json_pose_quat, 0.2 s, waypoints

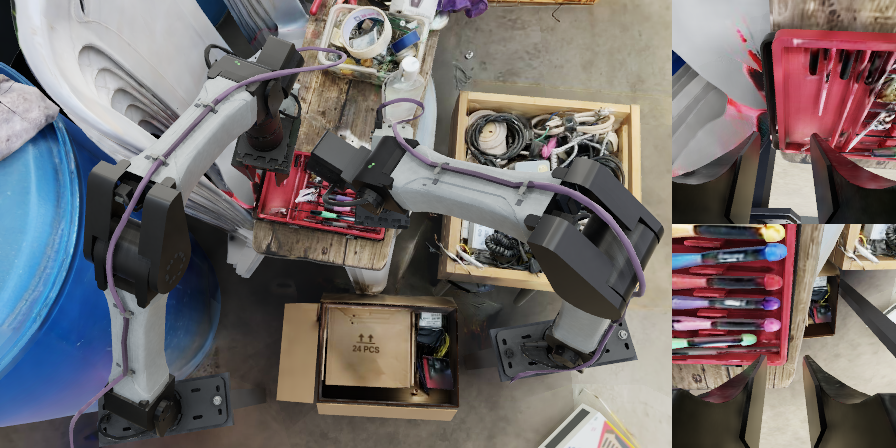R 242 -76 48, 28 -12 -95, -28 -96 4, 29. L 350 107 46, 5 6 -100, -35 -93 -8, 41. Camera -8 -6 881, 29 1 -96, -15 -99 -6
{"right": {"position": [0.242, -0.076, 0.048], "rotation": [0.043, 0.979, -0.134, 0.150], "gripper": 0.029}, "left": {"position": [0.350, 0.107, 0.046], "rotation": [0.035, -0.983, 0.177, -0.021], "gripper": 0.041}}

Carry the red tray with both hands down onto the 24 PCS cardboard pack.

{"right": {"position": [0.243, -0.078, 0.037], "rotation": [0.048, 0.979, -0.133, 0.146], "gripper": 0.028}, "left": {"position": [0.349, 0.111, 0.035], "rotation": [0.037, -0.983, 0.182, -0.016], "gripper": 0.042}}
